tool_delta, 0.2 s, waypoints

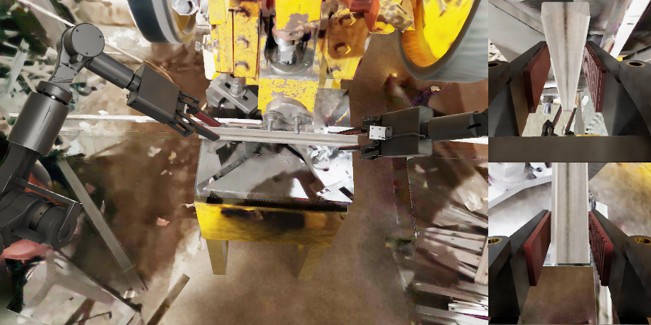R 246 861 563, -51 76 39, 7 -42 91, 30. L -75 851 589, 71 70 -5, 7 0 100, 28. Camera 935, 0 86 50, 100 0 0

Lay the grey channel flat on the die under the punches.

R499502502500500500470 L502503501500500500473
